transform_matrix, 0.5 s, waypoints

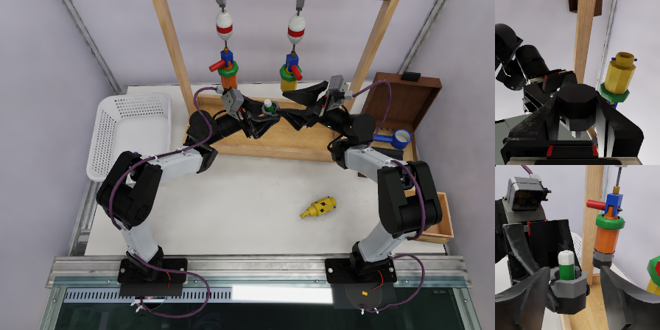R 362 -77 333, 28 88 38, 94 -33 9, 52. L 367 -46 283, 33 -91 27, 94 33 -5, 46. Camera -180 3 948, 50 2 -87, 0 -100 -2
right matrix: -0.203 0.938 0.280 0.362 -0.331 -0.335 0.882 -0.077 0.922 0.087 0.378 0.333; gripper: 0.052
left matrix: 0.045 0.944 0.326 0.367 -0.270 0.326 -0.906 -0.046 -0.962 -0.047 0.270 0.283; gripper: 0.046

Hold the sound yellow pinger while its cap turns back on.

right matrix: -0.105 0.804 0.586 0.392 -0.163 -0.595 0.787 -0.142 0.981 -0.013 0.194 0.300; gripper: 0.080
left matrix: 0.047 0.952 0.301 0.374 -0.115 0.305 -0.945 -0.052 -0.992 0.010 0.124 0.221; gripper: 0.032
